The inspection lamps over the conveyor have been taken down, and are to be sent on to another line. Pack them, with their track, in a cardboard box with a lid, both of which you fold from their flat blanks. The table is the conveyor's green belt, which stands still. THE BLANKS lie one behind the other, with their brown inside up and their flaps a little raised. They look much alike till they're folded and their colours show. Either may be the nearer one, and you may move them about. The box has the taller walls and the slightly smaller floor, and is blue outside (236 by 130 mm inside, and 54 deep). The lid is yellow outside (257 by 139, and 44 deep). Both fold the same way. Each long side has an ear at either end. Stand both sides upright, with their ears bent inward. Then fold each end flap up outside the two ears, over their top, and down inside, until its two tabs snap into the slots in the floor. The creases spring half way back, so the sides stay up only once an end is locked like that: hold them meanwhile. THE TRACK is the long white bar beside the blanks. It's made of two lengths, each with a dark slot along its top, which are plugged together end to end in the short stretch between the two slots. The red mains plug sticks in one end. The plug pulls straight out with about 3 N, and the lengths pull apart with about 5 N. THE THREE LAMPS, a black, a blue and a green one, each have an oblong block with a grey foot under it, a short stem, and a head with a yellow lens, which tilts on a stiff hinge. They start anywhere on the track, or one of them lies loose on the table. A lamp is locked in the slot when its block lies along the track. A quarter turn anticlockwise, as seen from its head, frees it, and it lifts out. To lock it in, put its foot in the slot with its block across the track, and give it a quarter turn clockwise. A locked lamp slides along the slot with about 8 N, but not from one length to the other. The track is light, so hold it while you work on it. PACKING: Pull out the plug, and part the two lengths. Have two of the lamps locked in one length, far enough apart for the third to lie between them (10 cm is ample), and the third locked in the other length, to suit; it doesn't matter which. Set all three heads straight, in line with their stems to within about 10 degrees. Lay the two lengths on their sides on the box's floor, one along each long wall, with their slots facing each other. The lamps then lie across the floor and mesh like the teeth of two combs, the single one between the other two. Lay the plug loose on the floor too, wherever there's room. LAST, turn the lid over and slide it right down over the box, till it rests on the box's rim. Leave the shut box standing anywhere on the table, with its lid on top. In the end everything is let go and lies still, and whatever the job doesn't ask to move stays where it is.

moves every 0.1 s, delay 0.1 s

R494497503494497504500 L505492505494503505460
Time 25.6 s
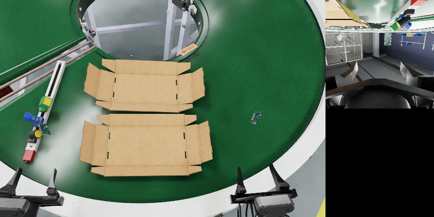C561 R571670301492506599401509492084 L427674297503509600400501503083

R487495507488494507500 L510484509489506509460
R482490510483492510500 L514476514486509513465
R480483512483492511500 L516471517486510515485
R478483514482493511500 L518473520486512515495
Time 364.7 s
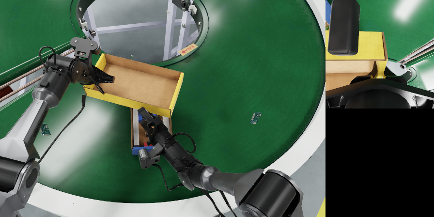C561 R494675340436504577502600497072 L454675373511585552402500521009

R499494501 L501494502
R499495500 L501495502
R500495500 L501495502
R500495500 L501494502
R492491504501502501500 L501495502
R484486507501505500500 L501495502
R481486511500506499500 L501495502
R481491513499506499500 L501495502
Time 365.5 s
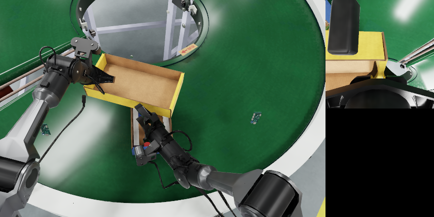C561 R490671342439502579501600498072 L454675374511585552402500522009

R485496515499504499500 L501495502
R488498514 L500495502
R490498512 L500496501
R493497507 L500497500
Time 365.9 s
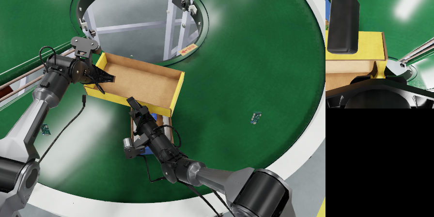C561 R485671347442505581502600496072 L455674374511584553402500522009

R495496507 L500498501
R497495507 L499498501
R496495508 L499498501
R496494508
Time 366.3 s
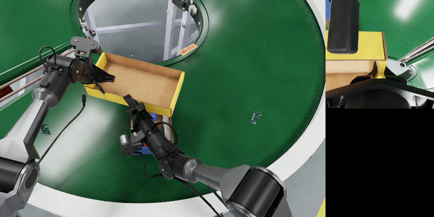C561 R484671349442505581502600496072 L455674374511584553402500522009

R496494508503500500500
R497494506
R498494504
R499492501
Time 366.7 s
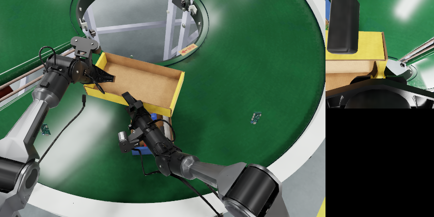C561 R482672351442505582503600496072 L455674374511584553402500522009

R499491501502499500460
R499492500502499500460
R499492500502499500460
R500493500502499500460
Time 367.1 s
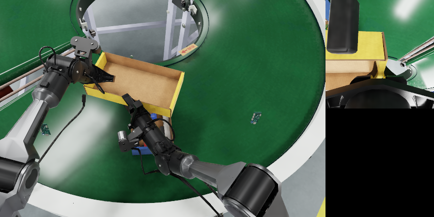C561 R482671351442505582502600496047 L454674374511584553402499522009

R500493499502499500460
R500493499502499500460
R500493499
R500493499
R500493499
R500494499
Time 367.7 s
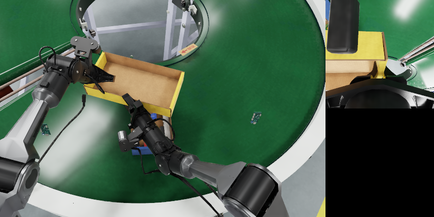C561 R482671351442505581503600496047 L454674374511584554402499521009

R500494499
R499495499
R499495499
R499495499
R499495499
R499495499
R499495499
R499496499
R499496499
R499497499
R499497499
R499497499
R499497499
R499497499
R499496499
R499497499
R499497499
R499497499
R499497499
R499497499
R499497499
R501497500501501501490 L501501499500500500522
R502496502 L501502500500500500522
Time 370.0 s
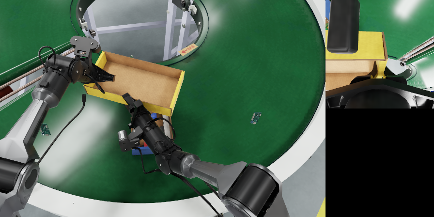C561 R482671351442504581503600497047 L455674374512583554402500521014

R502496502 L500502500499500500516
R502497502
R502497502 L498495495
R502497502 L496489489
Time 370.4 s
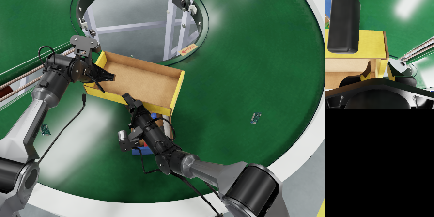C561 R482671351442504581503600497047 L455673374512583554402500521030

R502497502 L495484485
R502497502 L495481483
R502498502 L495482483
R502498502 L495485483
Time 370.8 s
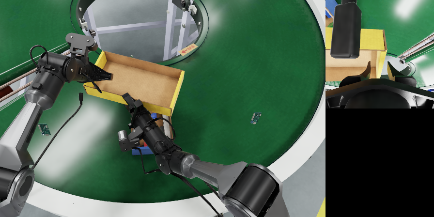C561 R482671351442504581503600497047 L454665370512583555402500521030

R502498502 L486490489
R502498501 L478495494
R502498501 L472498498
R501498501 L469500499497500501500
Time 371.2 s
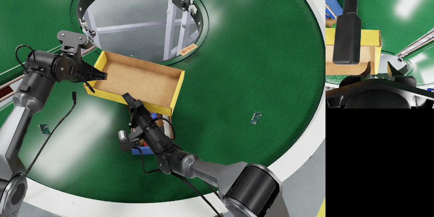C561 R482671351442504581503600497047 L449660367513583555402501521030

R512488501500502501490 L471504492497504500470
R524478501 L473507486498507499470
R528477501 L478509484499508499485
R530481500498502499490 L486518483498509499500
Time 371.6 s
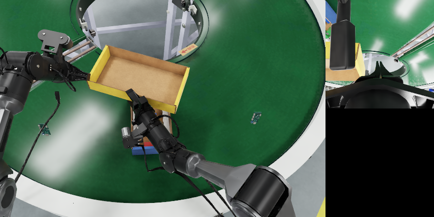C561 R488662352444500583500600500047 L440659363516583553403502526000

R530484499497501499490 L493524483498511498500
R528488499497501499490 L497527484497510497500
R530489501497501499490 L505530486497512497500
R533491502497501499490 L512533488497513496500
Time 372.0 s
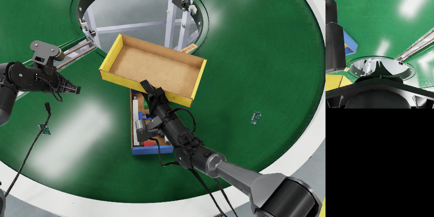C561 R498653353445499584500600501047 L438664357524583551407505537000

R532494502496501499490 L515533490497513496500
R533495503496501499490 L517534490497513495500
R535496504496501500490 L518535490497514494500
R533498505496501500490 L518533490497513494500
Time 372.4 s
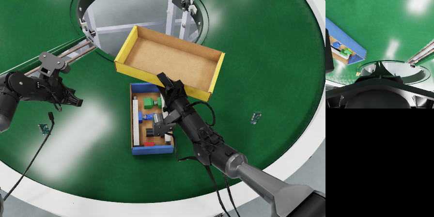C561 R510646354447498585500600502047 L442671353534582546414507551000

R534498505495501500490 L520534489497512494500
R535498506495501500490 L522536489497512493500
R534500506494502501490 L522536489496512493500
R521506505484501520490 L528538488497514493500
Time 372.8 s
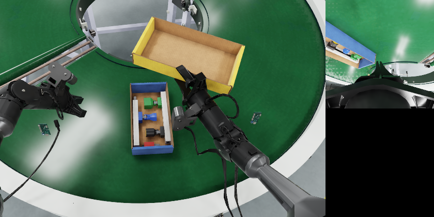C561 R522640356447498585500600503047 L448678351544579543423509563000

R510512505473499540490 L534540487498516493500
R504515505465499554490 L541539488500518492500
R503515505462499559490 L546537488501519492500
R502515505462499560490 L548534489503519492500
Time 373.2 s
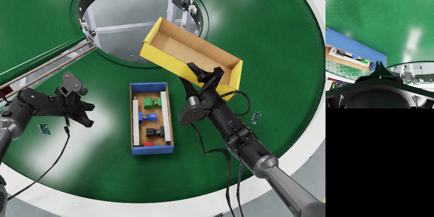C561 R524639355447498585455585474047 L457686350554574539435507576000

R502515506462499560490 L549533488504519493500
R502515506462499561490 L536526488500513494500
R503514506462499561490 L523518488496507495500
R503514506462499561490 L513513489493503495500
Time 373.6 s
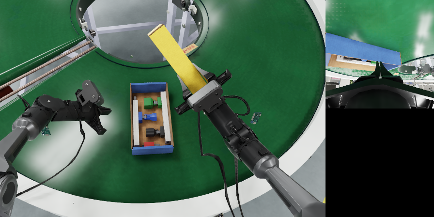C561 R523639355447498585417525449047 L466691351560570538447500585000

R502514506462499560490 L511512488493503495500
R502514506463499560490 L511512487492503495500
R502514506463499560490 L511512487492503495500
R502514506463499560490 L510512487492502495500
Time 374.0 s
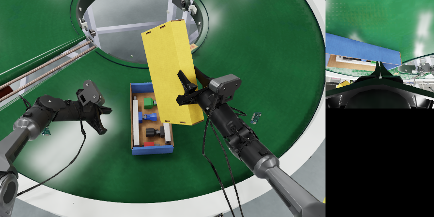C561 R523639355447498585427450454047 L466691351560570538447500585000

R502514506463499560490 L510512487492502495500
R502514506463499560490 L510512487492503495500
R502514506463499560490 L511512487492503495500
R497528510471498536490 L509512488493502496500
